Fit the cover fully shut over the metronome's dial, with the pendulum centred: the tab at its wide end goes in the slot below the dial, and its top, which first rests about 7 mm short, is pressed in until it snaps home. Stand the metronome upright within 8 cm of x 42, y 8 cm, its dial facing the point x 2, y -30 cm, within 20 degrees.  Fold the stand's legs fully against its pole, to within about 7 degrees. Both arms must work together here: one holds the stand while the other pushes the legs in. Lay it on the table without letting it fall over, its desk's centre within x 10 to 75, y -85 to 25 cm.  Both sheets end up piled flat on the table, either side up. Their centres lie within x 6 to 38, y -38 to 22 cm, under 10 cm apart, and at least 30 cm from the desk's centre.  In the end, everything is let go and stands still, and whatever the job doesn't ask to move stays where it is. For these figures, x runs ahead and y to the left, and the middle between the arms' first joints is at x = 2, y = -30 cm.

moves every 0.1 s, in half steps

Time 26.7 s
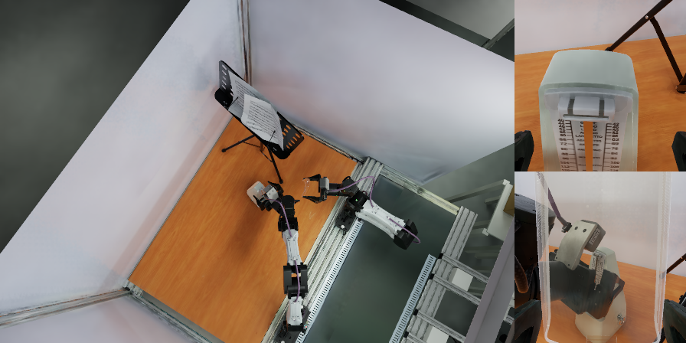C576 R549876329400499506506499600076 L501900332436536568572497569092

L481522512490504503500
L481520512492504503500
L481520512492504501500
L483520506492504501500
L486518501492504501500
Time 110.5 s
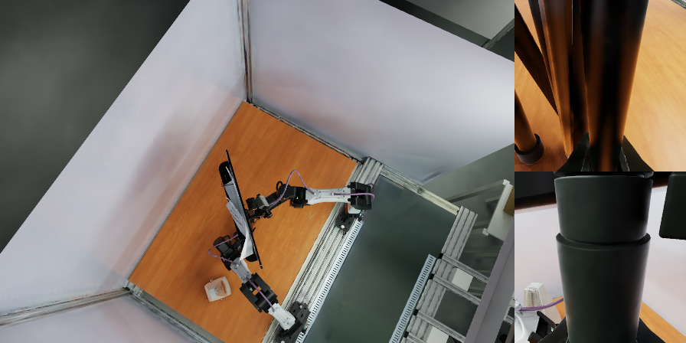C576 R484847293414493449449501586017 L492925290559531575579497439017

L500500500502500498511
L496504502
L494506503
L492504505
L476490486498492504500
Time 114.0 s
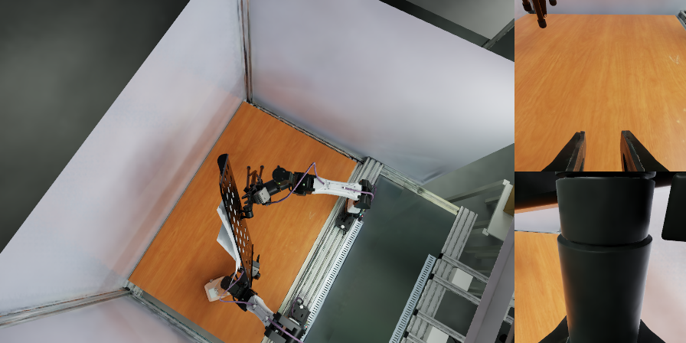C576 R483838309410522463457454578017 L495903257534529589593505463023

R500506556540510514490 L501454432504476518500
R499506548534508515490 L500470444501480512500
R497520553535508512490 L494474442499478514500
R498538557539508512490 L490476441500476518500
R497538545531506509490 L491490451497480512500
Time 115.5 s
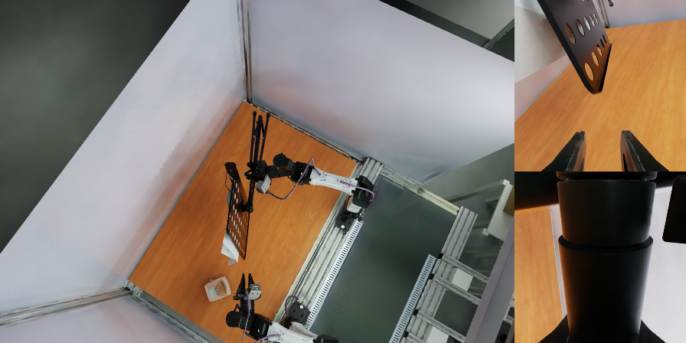C576 R485859339406533493467413536017 L484873237496525597595530496023

R485542552531506513490 L462440524500502462500
R483546550530506513490 L463438528500504458500
R482546540523506510490 L474448525500506464500
R482536524513504509490 L486456524500506466500
R485522512505502510490 L497466524501510468500
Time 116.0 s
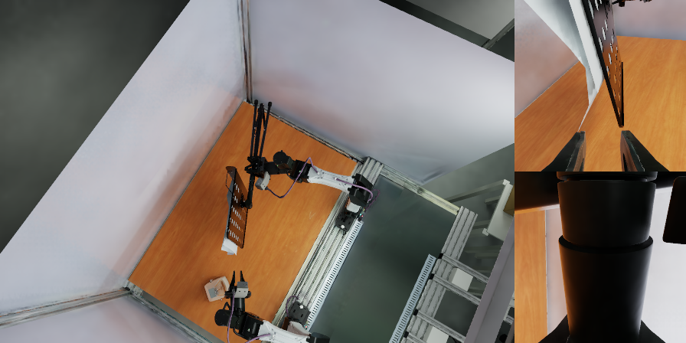C576 R485864346405532501469408522017 L476863240498526597599515498023

R486510503501502510490 L495464525503510470500
R488508503497502510490 L494466523503510474500
R488512501497502508490 L498472520503510476500
R488512501495500509490 L502476518502510480500
R490512501495502507490 L502478518502510482500
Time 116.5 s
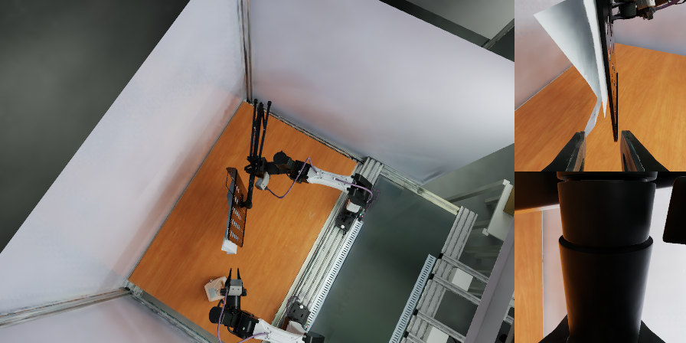C576 R484865347405531502470407521017 L473858243501525597600504497023

R490506501495500507490 L502480516502510484500
R492496501497500506490 L502482516502510484500
R494484499499500508490 L500482518502510484500
R498482498501500506490 L504486516503508486500
R500486498 L505490514503508490500
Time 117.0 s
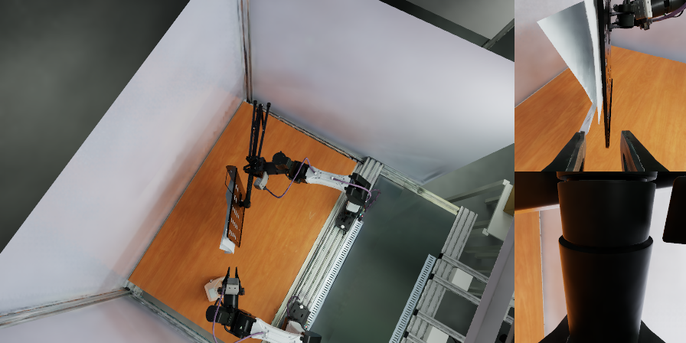C576 R483866347404528502473407523017 L472855244503525597600499497023

R502494496 L507494511503508492500
R502496496 L507494511503508494500
R502496496 L507494511503508494500
R502496498 L507494511504508496500
R502496498 L505494510504508496500
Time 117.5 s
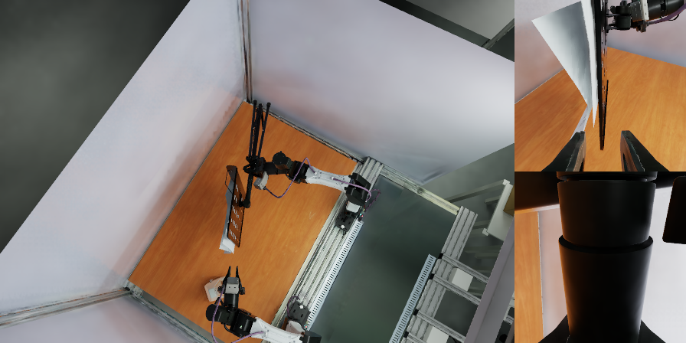C576 R483866347404528502473406523017 L473855245506524597600497495023

R502496500 L501496506502506498500
R502496498 L500496502
R502496500
R502496500
R502494500
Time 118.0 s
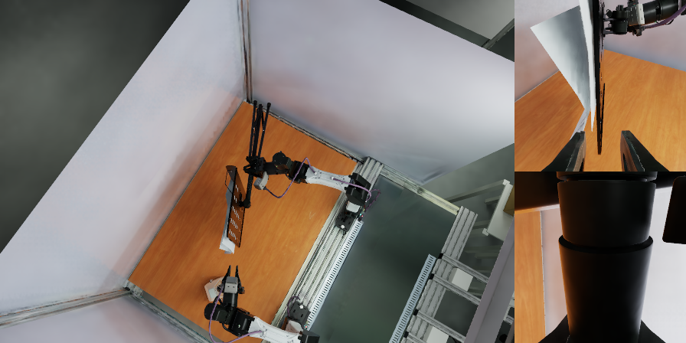C576 R483867347404529502472407523017 L473854245508524597600495493023

R502492500
R500490500
R500490500
R500490500
R500488500
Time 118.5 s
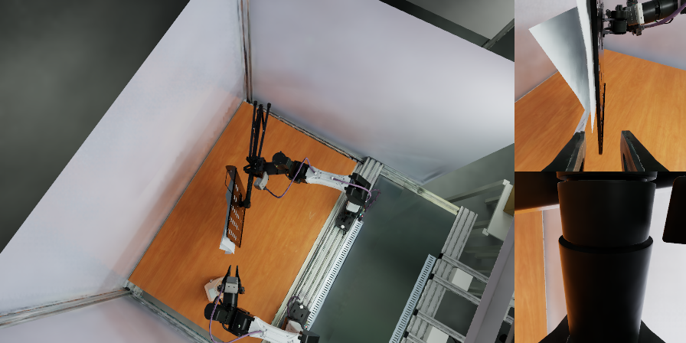C576 R483867347405530502471407524017 L473854245508524597600495493023

R500490502 L490512521500498498540
R500490500 L482524542500498496540
R500490500 L478532561500496496537
R500490500 L472544561497492494513
R500490502 L471540545495490494507
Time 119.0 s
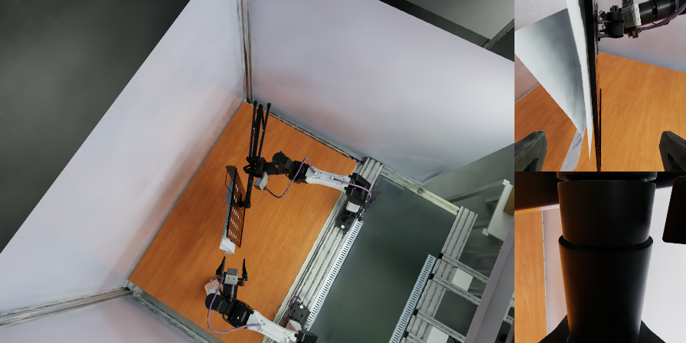C576 R483867347405530502471407523017 L473857254513523597599495488075

R500490500 L472530537496488496500
R500490500 L477524533498488498500
R500492500 L481522532498488498500
R500494500 L483522530498490498500
R500496500 L482524518496488496500
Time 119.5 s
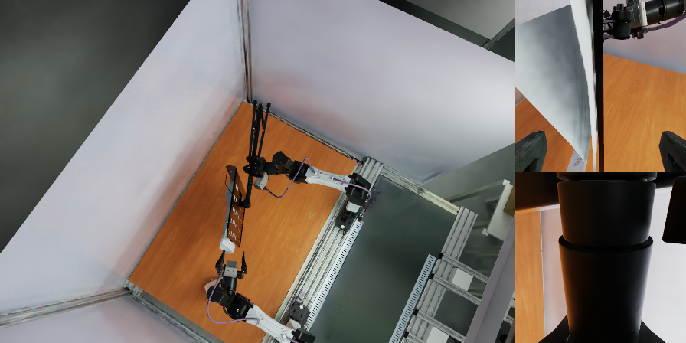C576 R483866347404529502472407523017 L473858260512523597599495489075

L482526516496488496500
L483524514496490498500
L486526518496490498500
L486528520496490496500
L484526518498490496500
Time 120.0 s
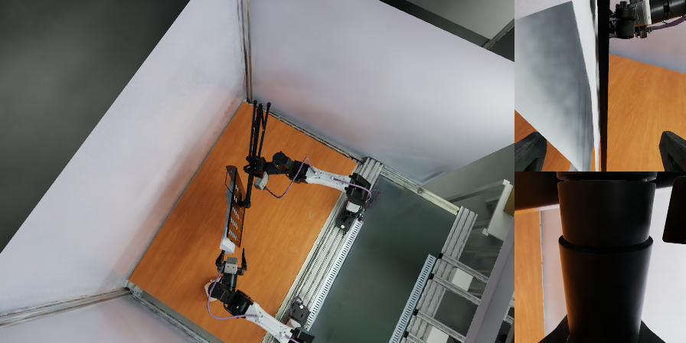C576 R483866347404529502472407523017 L473859263511523597599495489075

L483524512498490496500
L483524506498490496500
L484524502496490496500
L486524501496490496500
L486524501496492496500
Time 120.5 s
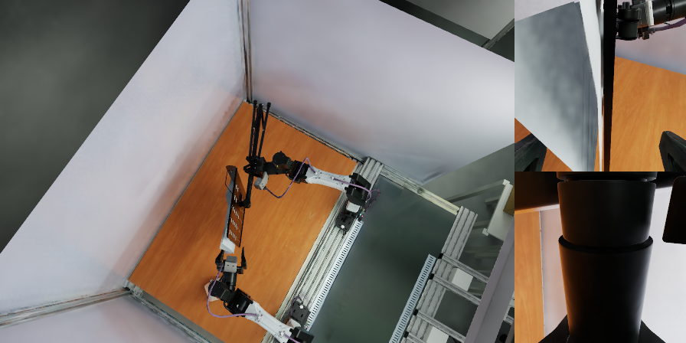C576 R483866347404529502472407523017 L472859264511523597599495490075

L488524501496492496500
L488520501498492498500
L492514501498494498500
L494504501
hold
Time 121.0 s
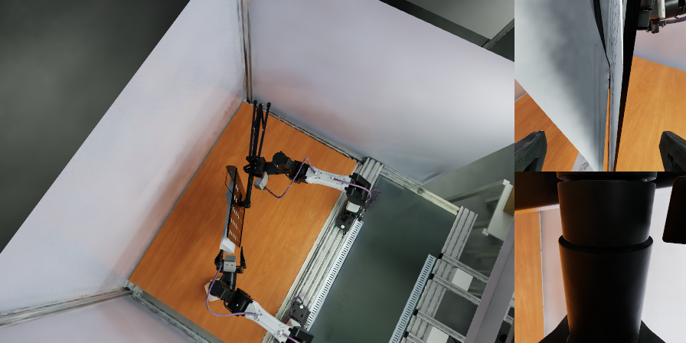C576 R483866347404529502472407523017 L471862264507525597600493494075

hold
hold
hold
L502498500500502502460
L502498500500502502460
